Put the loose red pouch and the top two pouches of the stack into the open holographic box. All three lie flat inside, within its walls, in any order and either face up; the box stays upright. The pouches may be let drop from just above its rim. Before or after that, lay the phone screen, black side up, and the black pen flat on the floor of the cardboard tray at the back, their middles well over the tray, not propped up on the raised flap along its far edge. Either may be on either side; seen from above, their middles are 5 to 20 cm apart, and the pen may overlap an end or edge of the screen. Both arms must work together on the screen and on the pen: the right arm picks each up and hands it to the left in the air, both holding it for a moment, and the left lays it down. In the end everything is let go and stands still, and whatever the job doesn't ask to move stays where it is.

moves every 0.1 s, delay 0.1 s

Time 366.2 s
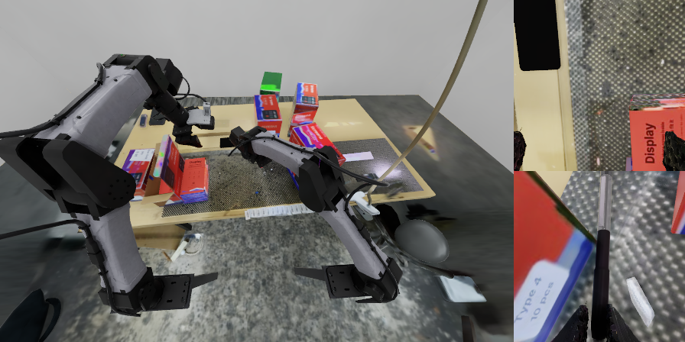C557 R516634358544574551547529417014 L448597349526594520505520402083

R500507493495499500500
R500507493495499500500
R499507493495499500500
R500507493495499500500
R500507493495499500500
R499507494495499500500
R500507494495499500487
R500507494496499500487
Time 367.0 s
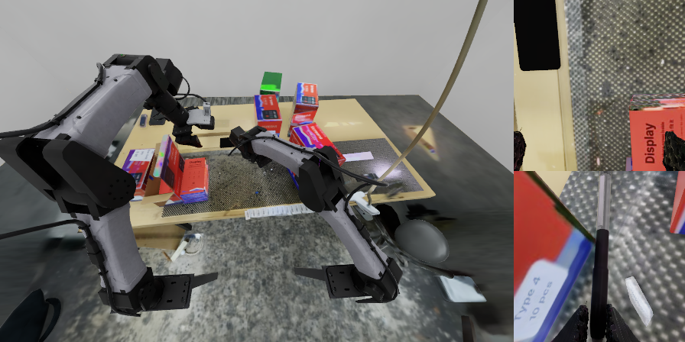C557 R516634358544574550547528417011 L448597349526594520505520402083

R500507494496499500492
R500507494496499500493
R500507494496499500493
R500507494496499500493
R500507494496499500493
R500506494496499500493
R500506494496499500493
R500506495497499500493
R500506495497499501493
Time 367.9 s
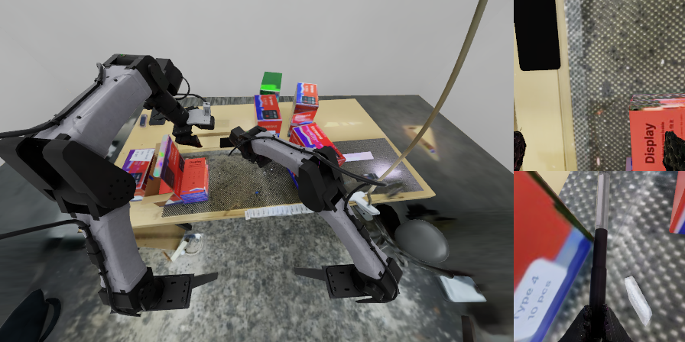C557 R516635358544574550548527417009 L448597349526594520505520402083

R500506495497499501493
R500506495497500501493
R500506495497500500493
R500506495
R500506495
R500506495497500501493
R500506495497500501493
R498496489
R497487483
R489482473497498500493
R483477465497497500493
R471476460498495501493
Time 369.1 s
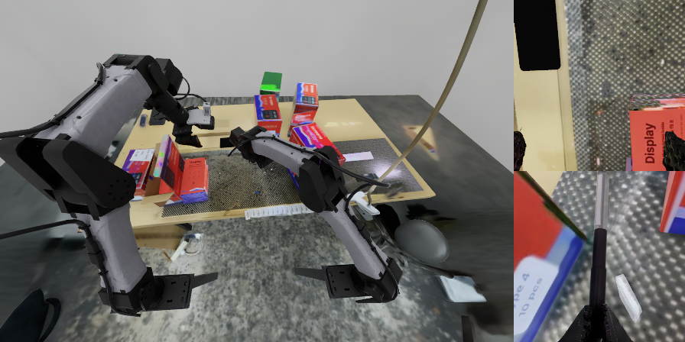C557 R516635355545575548549524416009 L448597349526594520505520402083

R464474462500495502493
R465472467502495503493
R471471475503497504493
R480471487505499505493
R483470492505500505493
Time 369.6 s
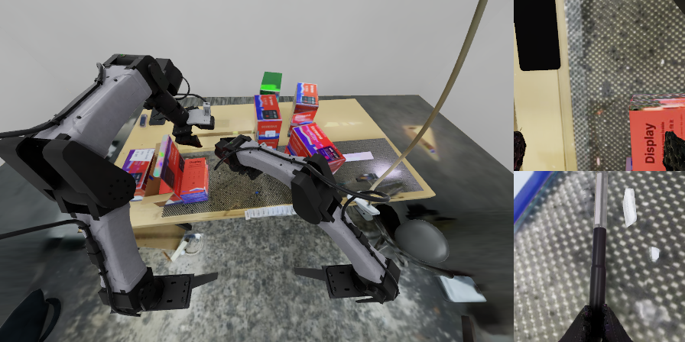C557 R506635341543578546556517419009 L448597349526594520505520402083

R484470494506500505493
R483470494507499504493
R483475492506499503493
R484476493506499503493
R485476495506499503493
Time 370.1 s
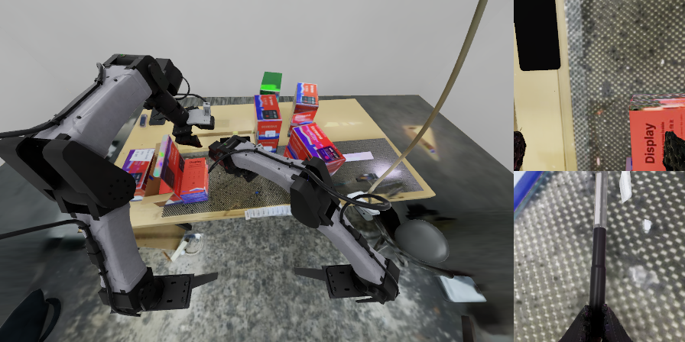C557 R502632337541579546557517420009 L448597349526594520505520402083

R488480496506499503493
R489482496505499502493
R489482496505500502493
R490482498506500502493
R492484500506500502493
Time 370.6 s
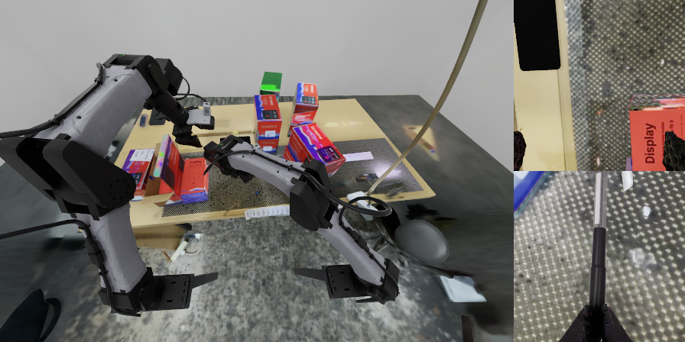C557 R498629335539579547558519421009 L448597349526594520505520402083

R495488500505500501493
R496488501505501501493
R496488501505501501493
R495488501505501501493
R495488501505500502493
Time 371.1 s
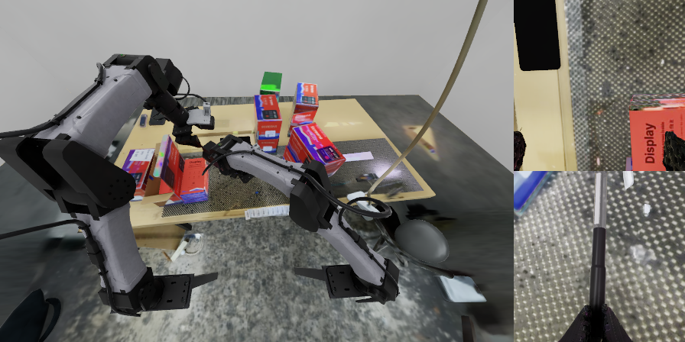C557 R498629335539579547558519421009 L448597349526594520505520402083

R495488502505500502493
R495489501505500502493
R495488502506500502493
R495488502506500502493
R494487502506500502493
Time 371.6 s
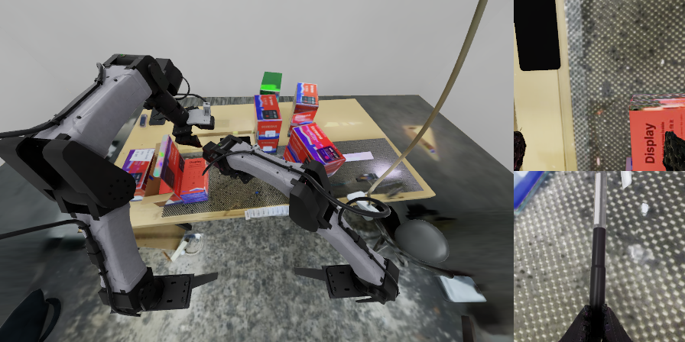C557 R498629334539579547558518421009 L448597349526594520505520402083

R493485503506500503493
R493485503506500503493
R493482501505495501493 L500500500500500500460
R492479499504490499493 L500500500500500500460
R492474496503483496493 L500500500500500500465
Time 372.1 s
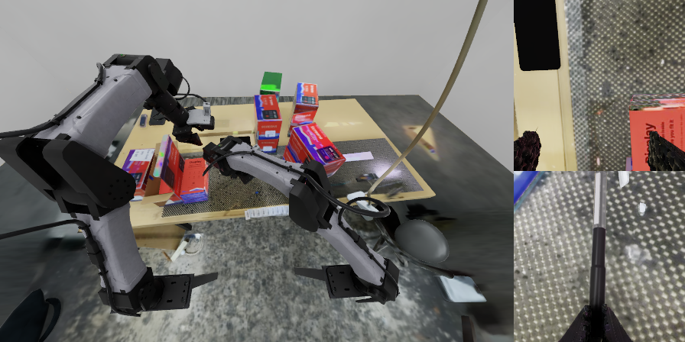C557 R499630334539579546559517421009 L448597349526594520505520402065

R488462496504478497493 L500500500500500500486
R484450498506474499493 L500500500500500500493
R482446500506473500493
R482448501506472499493
R483453501505472498493
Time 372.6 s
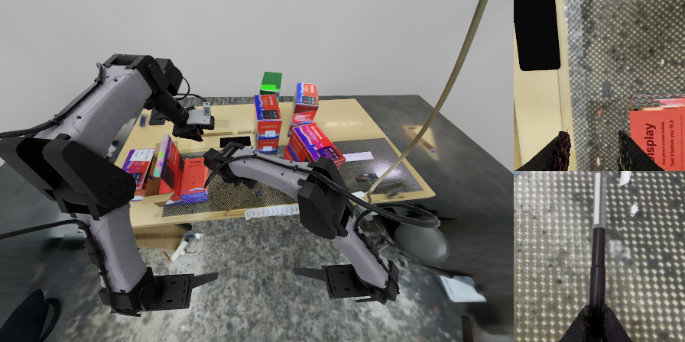C557 R500630328538579548577502436009 L448597349526594520505520402031

R485457500505472497493
R485456499505472497493
R484455499505472497493
R483454498504472498493
R483454497504472498493
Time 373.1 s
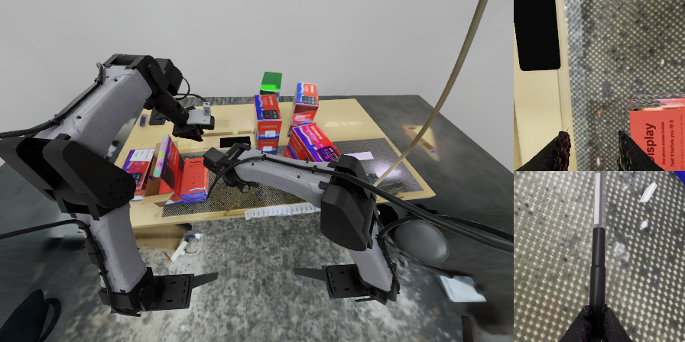C557 R500624325530579553593489464009 L448597349526594520505520402031

R484455496504472498493
R485457498505472498493
R485459499506472498493
R484462504510472499493
R483464507513472500493
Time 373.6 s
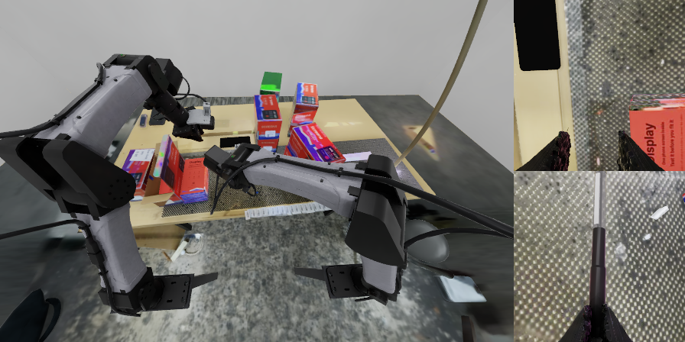C557 R499618322520580556597475501009 L448597349526594520505520402031

R481465511515472501493
R479463514517472502493
R477461516519472503493
R477460517519473503493
R477458519520473504493
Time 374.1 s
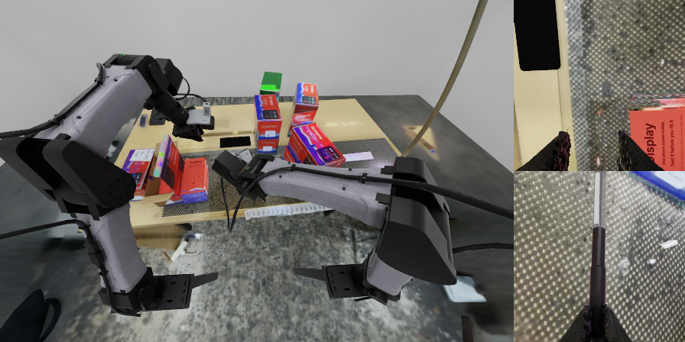C557 R500619321508577563588464532009 L448597349526594520505520402031

R477457520520473505493
R478457519520473505493
R478455521520474506493
R479453521520474506493
R478452520520474506493
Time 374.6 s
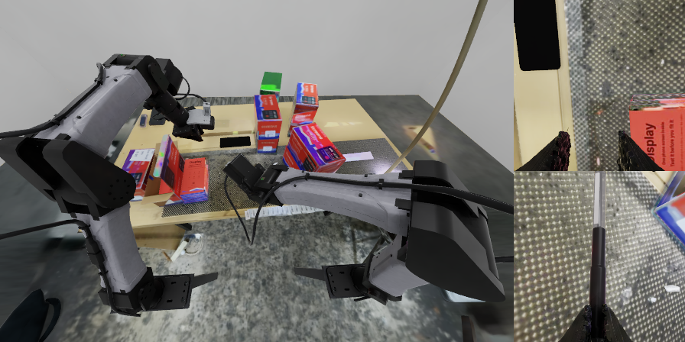C557 R498620323493573568571455555009 L448597349526594520505520402031

R478451519521473506493
R478450519521473506493
R479450518521473506493
R479449518521473507493
R479448517521473507493 L507500493498500500500
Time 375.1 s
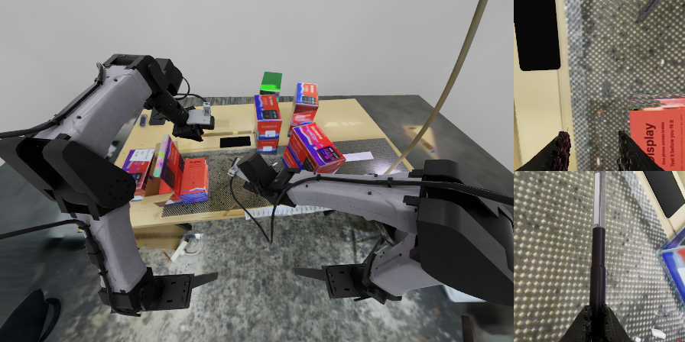C557 R497621326476569568546446571009 L448597349526594520505520402031

R479447516521473507493 L514501486497500500500
R479447514521473507493 L524502476495500500500
R479447513521473507493 L531501468494499500500
R481447511519479508493 L525494474497498500500
R481447511519481509493 L521489478499497500500
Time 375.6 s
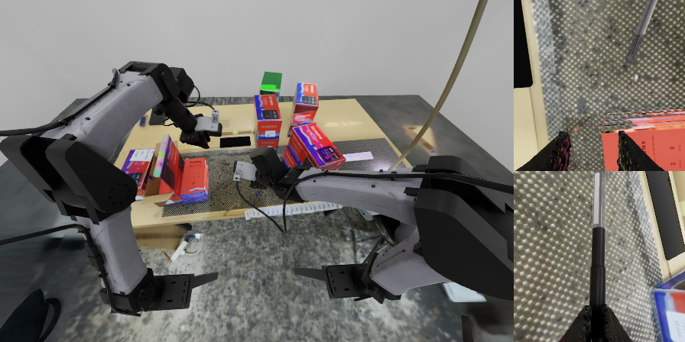C557 R496621329458566562517439577009 L456601342526596512502512401031

R482448510518483509493 L516490482500496501500
R484449510517485509493 L514494483499496501500
R486450510516487509493 L514496484499497501500
R486451510515490510493 L510495489500497501500
R486450510515491511493 L506495491501497501500
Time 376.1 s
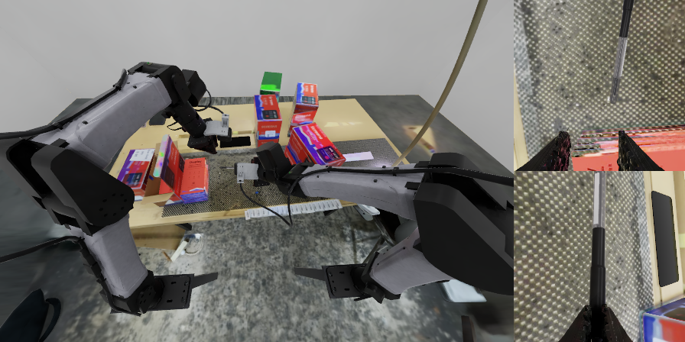C557 R494620329450565557501435576009 L463600336526596509502508400031

R486450511515492511493 L505494492501497501500
R486450511515493511493 L505494491501497501500
R487451512515493511493 L506493492502497501500
R487451512515494511493 L506494491
R487451513515494511493 L506493492502498501500
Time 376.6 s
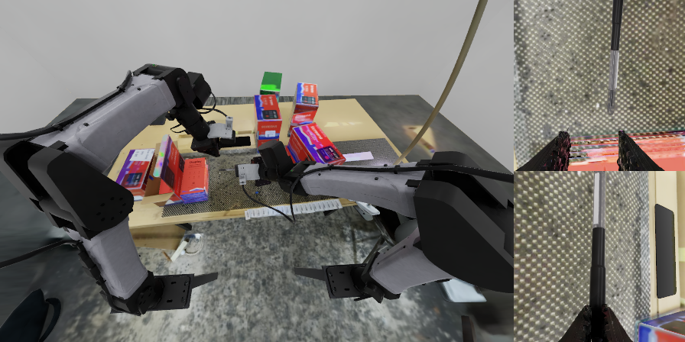C557 R494620329445565553493434574009 L466600332525597506503506400031

R487451512514495511493 L504493496502498500500
R487451512514496512493 L502494498502498500500
R487451512513498512493 L500494499503498500500
R487452512513499512493 L500494500503498500500
R487452512513499512493 L500494500503498500500
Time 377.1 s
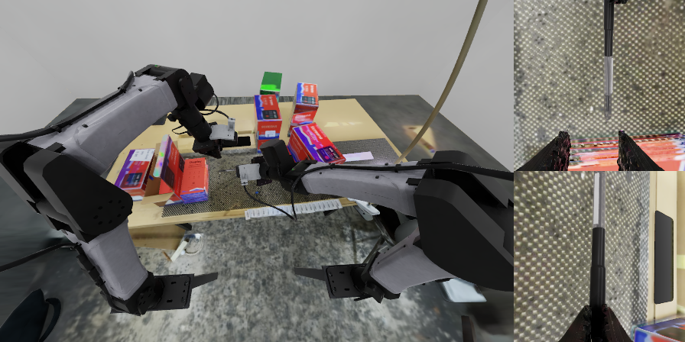C557 R494620329443565551489433573009 L468600331525597506503505400031

R487452512513499512493 L500494500503498500500
R487452512513499512493 L500494500503498500500
R487452512513500512493 L500494500503498500500
R487452512512500512493 L500494500503498500500
R487452512512500512493 L500494500503498500500
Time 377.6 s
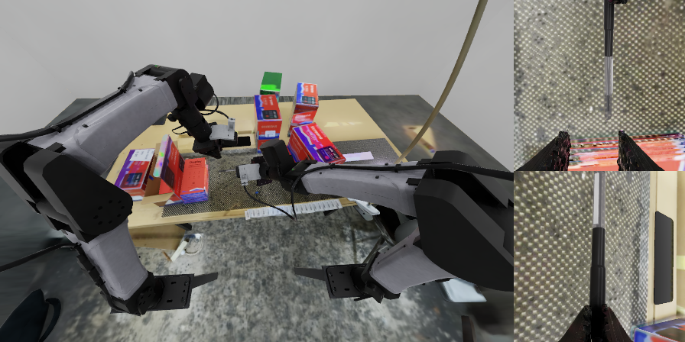C557 R494620329443565551488433573009 L468600331525597506503505400031

R487452512513500512493 L500494500503499500500
R487452512513500512493 L500495500
R487452512513500512493 L501498501
R487452512513500512493
R487452512513500512493 L500502501
